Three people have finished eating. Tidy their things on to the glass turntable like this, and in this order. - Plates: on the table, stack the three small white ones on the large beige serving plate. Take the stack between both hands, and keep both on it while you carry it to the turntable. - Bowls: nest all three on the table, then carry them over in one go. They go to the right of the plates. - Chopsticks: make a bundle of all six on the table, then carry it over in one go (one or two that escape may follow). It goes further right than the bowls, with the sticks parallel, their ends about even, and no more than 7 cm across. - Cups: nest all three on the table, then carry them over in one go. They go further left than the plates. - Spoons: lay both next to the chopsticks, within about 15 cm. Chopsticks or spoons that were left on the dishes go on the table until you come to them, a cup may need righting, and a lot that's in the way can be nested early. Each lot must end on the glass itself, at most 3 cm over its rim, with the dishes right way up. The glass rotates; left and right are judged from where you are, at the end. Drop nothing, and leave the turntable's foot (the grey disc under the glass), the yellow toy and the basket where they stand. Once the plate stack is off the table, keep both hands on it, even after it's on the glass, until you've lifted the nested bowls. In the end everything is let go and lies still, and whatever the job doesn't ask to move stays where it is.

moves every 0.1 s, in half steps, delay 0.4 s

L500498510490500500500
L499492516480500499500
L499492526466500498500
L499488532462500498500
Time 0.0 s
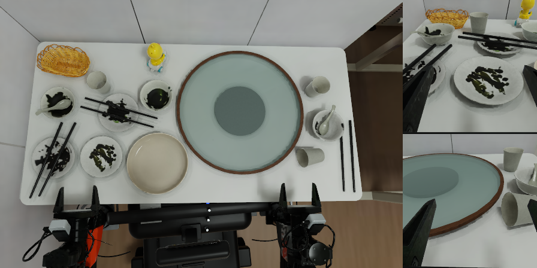C579 R584685248497497600600503503090 L418685243494499600600500506090

L498490536458500496500
L498494536456500496500
L502492536458502498500
L500490536458502498500
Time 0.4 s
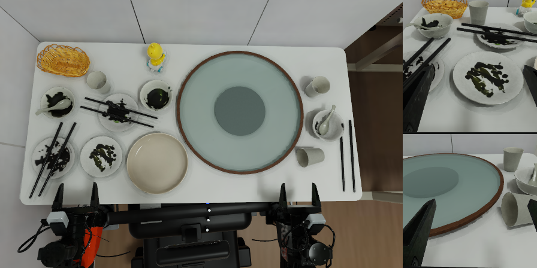C579 R584685248497497600600503503090 L418684247494513599600501506090

L492490536458498498500
L488488536458494498500
L493494532464496490460
L495496530471494485460
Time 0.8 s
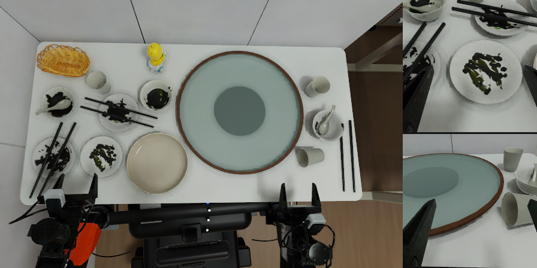C579 R584685248497497600600503503090 L419683253497540592600501503090

L486510509475486477460
L484520493481484471466
L479526485483478469478
L481526485483478469492
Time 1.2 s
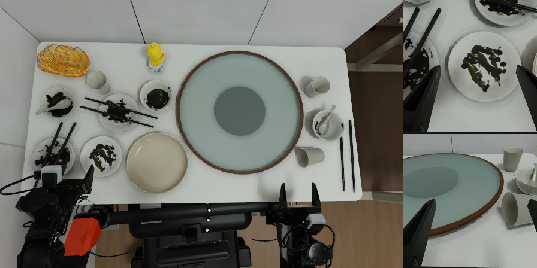C579 R584685248497497600600503503090 L418682259498562578600497505066

L483530485483480469500
L483530485483480469500
L485530485483480469500
L487532485481480469500
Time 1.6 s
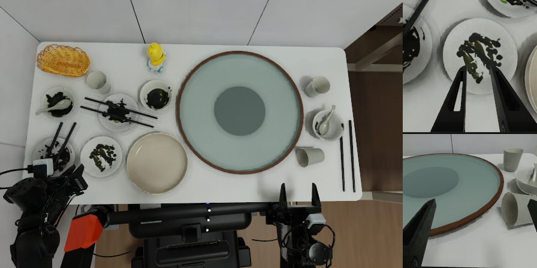C579 R584685248497497600600503503090 L416686258505572569596478516023

L487534487481482467500
L489534487481482467500
L489536487482480465500
L490534490483482467500
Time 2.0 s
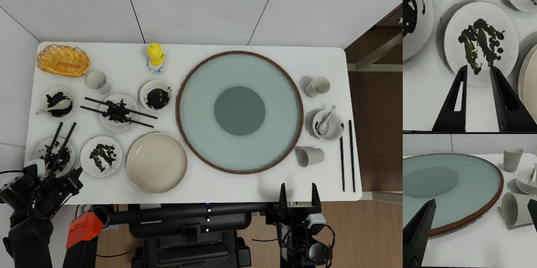C579 R584685248497497600600503503090 L414692255514577563587461530023

L492522492487488479500
L496518494489490481500
L496518496491490482500
L496520496491490482500
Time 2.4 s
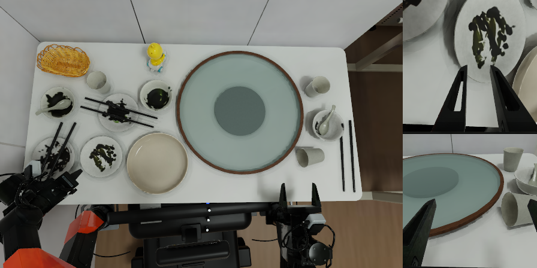C579 R584685248497497600600503503090 L412698253524579556573447544023

L496514496493492486500
L498512498493492486500
L500514500493492486500
L500516500493492484500
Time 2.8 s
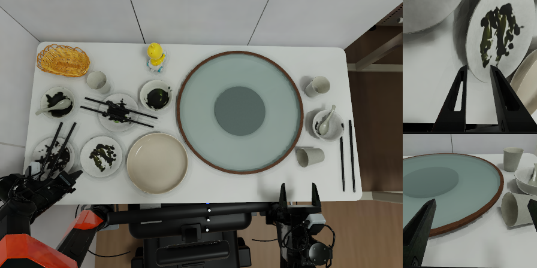C579 R584685248497497600600503503090 L412702252531579552562442552023

L500514500493492486500
L498508500494494492500
hold
hold
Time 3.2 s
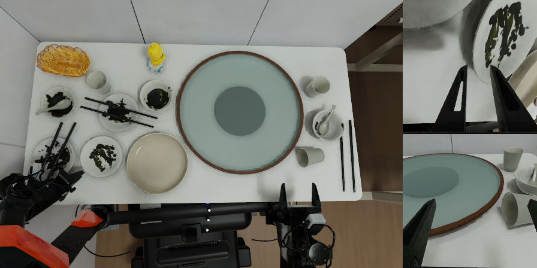C579 R584685248497497600600503503090 L412705252537579549554438557023

hold
hold
L506506504
L512512509
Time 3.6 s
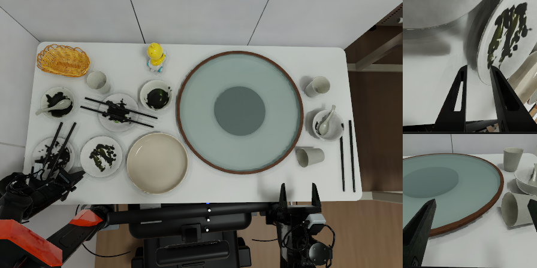C579 R584685248497497600600503503090 L412707252540578548550438560023

L516512509
L512508505
L508508504
L508510506
L508510508
L508510506
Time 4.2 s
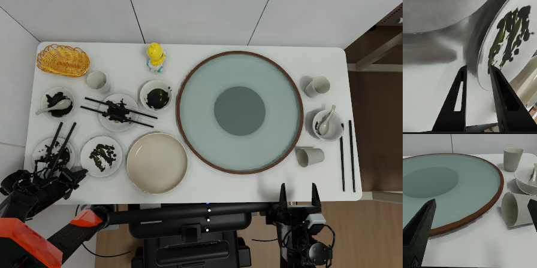C579 R584685248497497600600503503090 L414709253540578548548438562023

L506508504
L504504502502500500477
L502502500500500500477
L500500498500500502491
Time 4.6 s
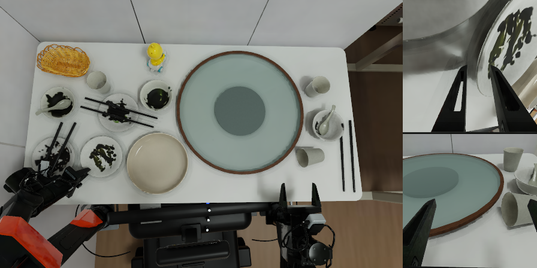C579 R584685248497497600600503503090 L415711254539578548548438561023

L500502498498500502492
L500502498498500502492
L500502498498500502492
hold
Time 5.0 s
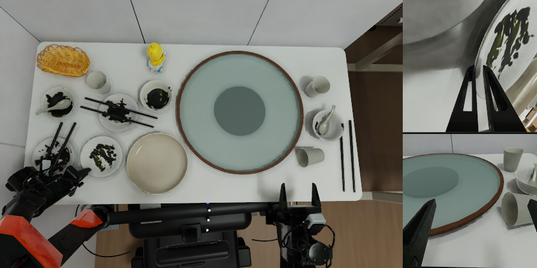C579 R584685248497497600600503503090 L416711255540577550548436560009

L498502498
L498502498
hold
L498472498
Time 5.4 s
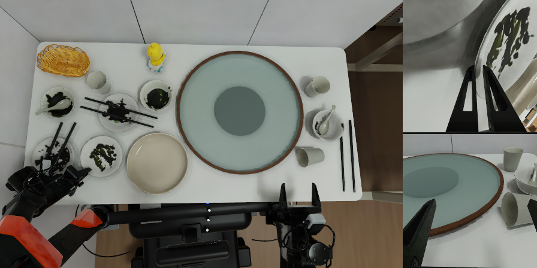C579 R584685248497497600600503503090 L416711255540577550548436560008

L498442498
L502414502504506500492
L504398510508512500493
L541406514510522498495
L581418518512532497500
L596450512512534497500
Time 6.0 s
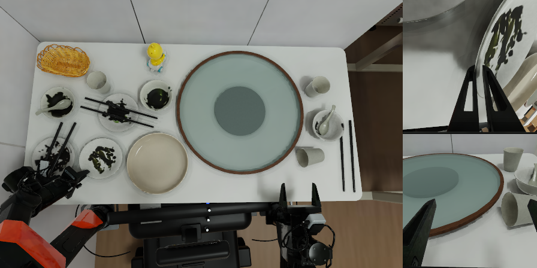C579 R584685248497497600600503503090 L416705253540579546548439563006

L588478510512530497496
L584494508510528494496
L564496503506522494496
L562498501506522494496
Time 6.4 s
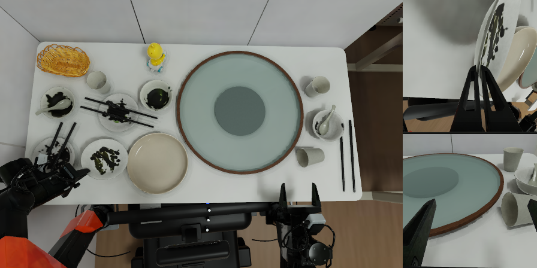C579 R584685248497497600600503503090 L424692254546580539556440556004

L570500503506522494496
L576500503506526492496
L566500501506524492496
L552504500504520492496
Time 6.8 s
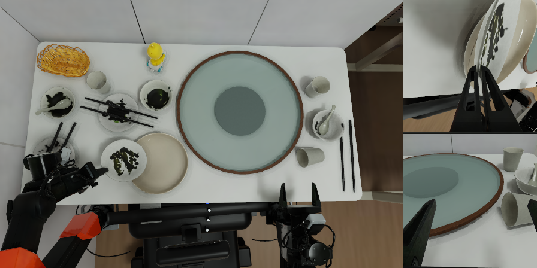C579 R584685248497497600600503503090 L437692255551579534564439547004

L544504500502516492496
L536504500500512494496
L532502499500512494496
L528500501500510492496
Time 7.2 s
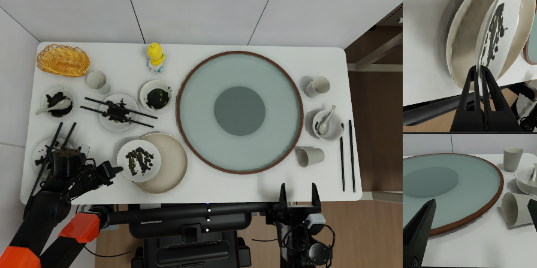C579 R584685248497497600600503503090 L449694256555578530569437535004

L524498501500510492496
L524498501500510494496
L524496501502508494496
L524496501502508492496
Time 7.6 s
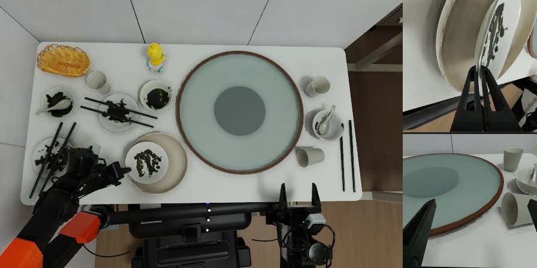C579 R584685248497497600600503503090 L453696256557578527571437533004

L520494501500508492496
L514494501498504494496
L512490501500504494496
L510488500502504492496
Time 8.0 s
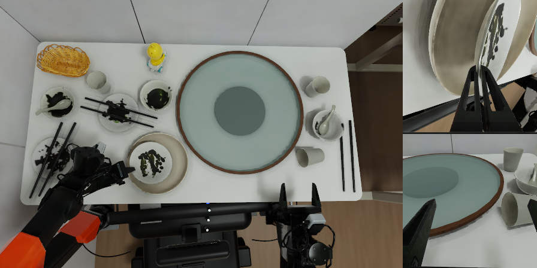C579 R584685248497497600600503503090 L456697256557578525572437530004

L510488500502504492496
L510488500500504492496
L506492502
L504494502
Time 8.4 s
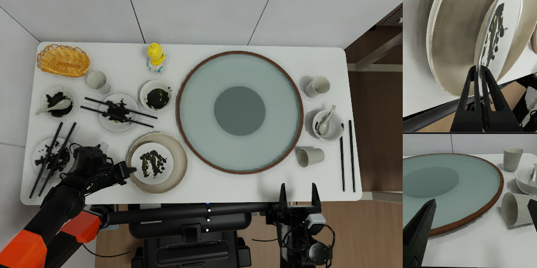C579 R584685248497497600600503503090 L457698256557578524572438530004

hold
hold
hold
hold
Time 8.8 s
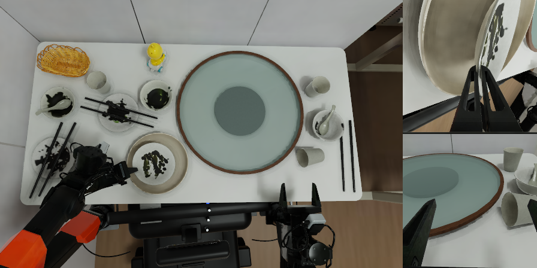C579 R584685248497497600600503503090 L458697256560576523571436528004

hold
hold
L506518500
L512532503
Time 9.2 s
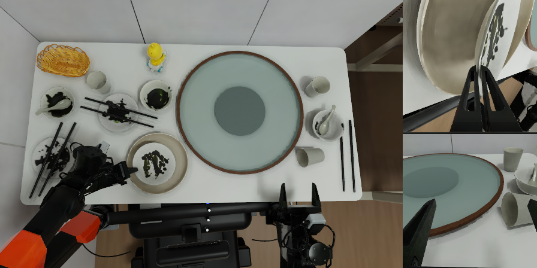C579 R584685248497497600600503503090 L458697256561576523571435528004

L510530498
L502530492
L500528496
L500528496
L498526496
L496524494
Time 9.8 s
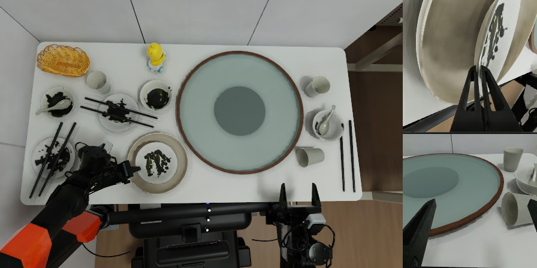C579 R584685248497497600600503503090 L460701257561576524571435528004

L496526492494498504496
L494528492494498504496
L492532490494498506496
L491532488492498506496
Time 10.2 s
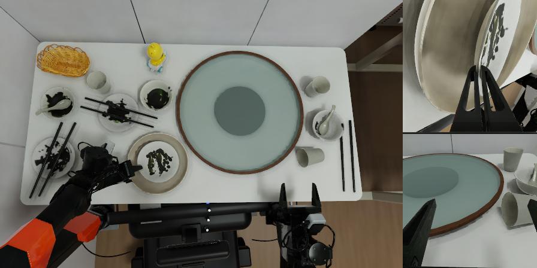C579 R584685248497497600600503503090 L461703258563573525569432525004

L491528486492498508496
L491526486490496508496
L489524485490496508496
L489524483490498508496
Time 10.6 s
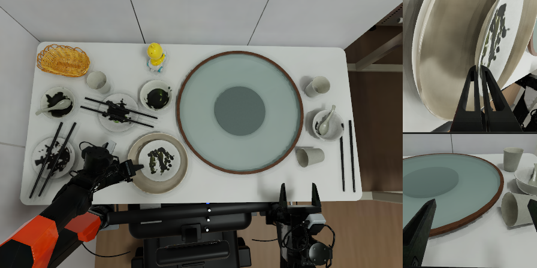C579 R584685248497497600600503503090 L461704259564572527568430523005

L489524485490498508496
L489522485490498508496
L489522485490498508496
L491522486490498508496
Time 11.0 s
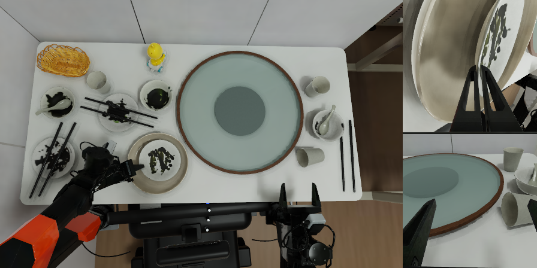C579 R584685248497497600600503503090 L461704259564572527568430523005

L491522486492498508496
L491520486492498508496
L491520486492498508496
L491520486492498506496
L491520486492498506496
L491518486492498506514
L491518486490498506513
L496510490494500502509
L502496504
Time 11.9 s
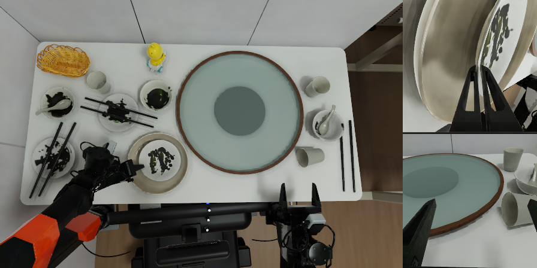C579 R584685248497497600600503503090 L461705259564572527568431523005

L502496504
hold
L480484489498498504500
L459470476494498506500
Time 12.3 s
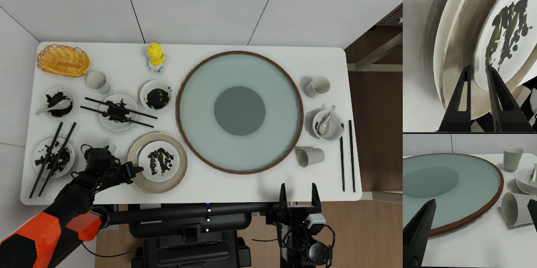C579 R584685248497497600600503503090 L460708256561576523571435528016

L456458498492488508540
L463458524491478512540
L472476547487472517528
L475494559483470517509
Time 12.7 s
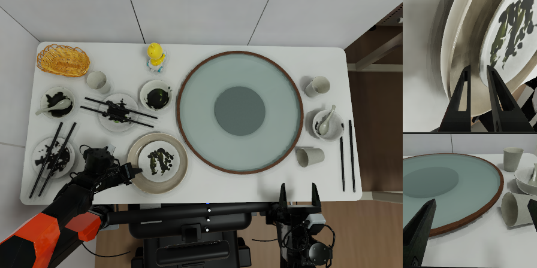C579 R584685248497497600600503503090 L457708254559578520572438530016

L481504567483472517500
L481508567481470517500
L483508567481472517500
L483508567481472517500
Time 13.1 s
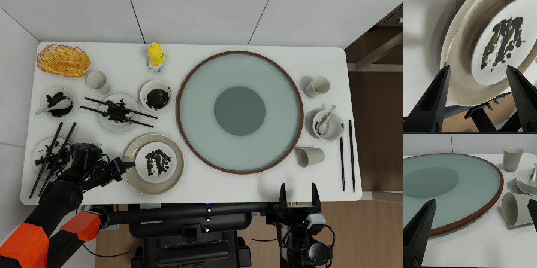C579 R584685248497497600600503503090 L450701259549584523572446544057

L483506569483470517500
L483506567483470517500
L483506567481472517500
L483506569481472517500
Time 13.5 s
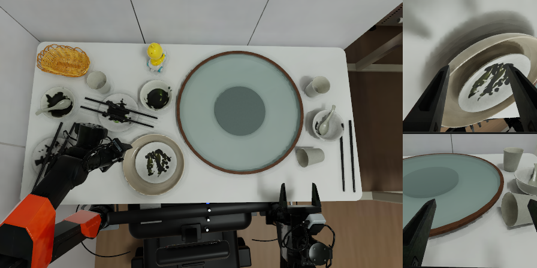C579 R584685248497497600600503503090 L446702271533592521566461564058

L483506571481470517500
L483506567483472517500
L490506544490484510500
L490508538490486508500
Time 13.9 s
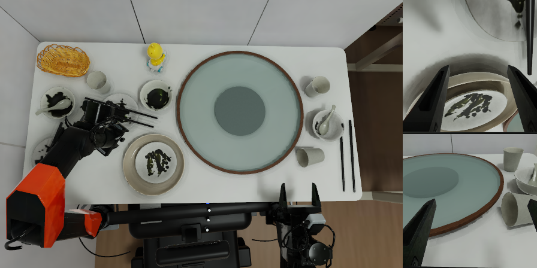C579 R584685248497497600600503503090 L443703284517597515554478581058

L488504536490482510500
L488504540492484510500
L493506530492488508500
L493510524494490506500
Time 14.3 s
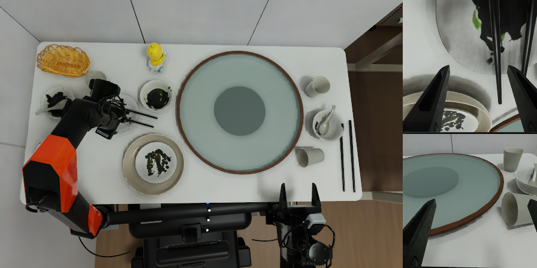C579 R584685248497497600600503503090 L440703294506600507542491590058

L493512520496490506500
L493512516494490506500
L493510514494492504500
L493510514496492504500
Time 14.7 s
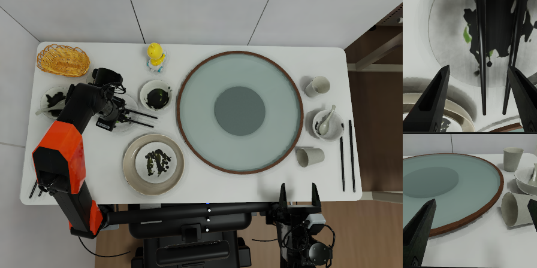C579 R584685248497497600600503503090 L438703300499600502534498594058

L493510514496492506500
L496508510496494504500
L498506506
hold
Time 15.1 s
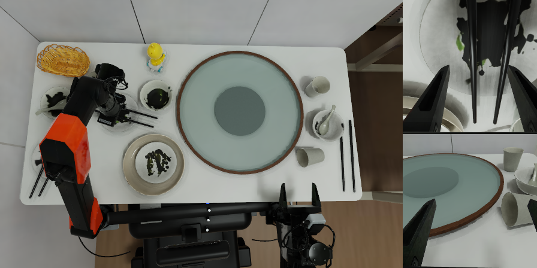C579 R584685248497497600600503503090 L437705303496600499528502596058

hold
hold
L502502508504498498500
L503504514508498494500
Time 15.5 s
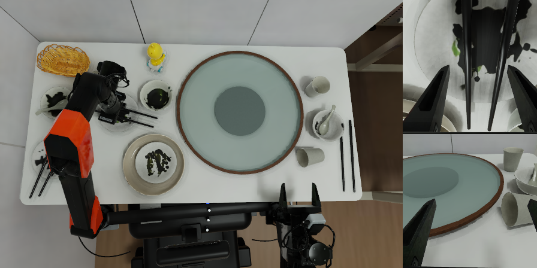C579 R584685248497497600600503503090 L437707305494600497526504597058

L504504510506498494500
L500508502
L500512502
L500514500
L500512500
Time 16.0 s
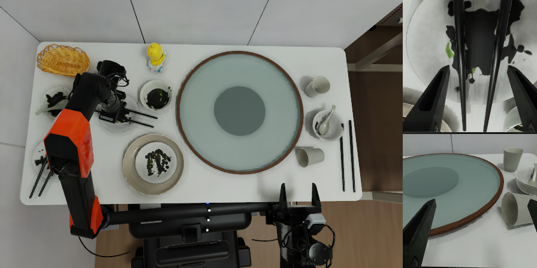C579 R584685248497497600600503503090 L437707306495600499525502597058

L500508498502500500460
L500502500502500500460
L500498498500500500460
L502496500500500498475
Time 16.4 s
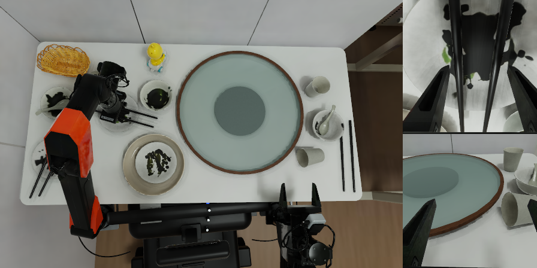C579 R584685248497497600600503503090 L437710307496600500524502597058

L502498500502500498489
L500498502502500500489
L500496500500500500489
hold
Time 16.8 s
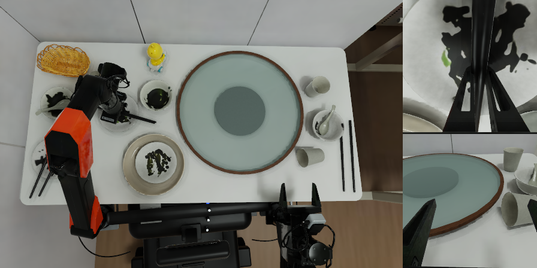C579 R584685248497497600600503503090 L437711307496600500524501597011

hold
hold
hold
L500476496500502500490
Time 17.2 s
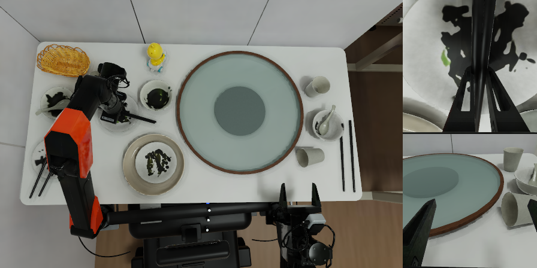C579 R584685248497497600600503503090 L437711307496600500524501597012

L498450494500506500490
L491452478502520500490
L484466461504532498490
L477480443502534500490
L475488437502534500490
L475490433500536500490
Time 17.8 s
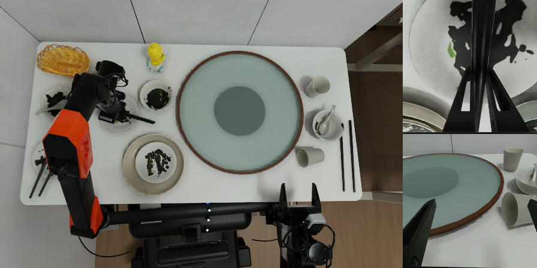C579 R584685248497497600600503503090 L437706305496600500528502596012

L473492433500536500490
L473492435502534500490
L475494435502534498490
L477494435502536498490
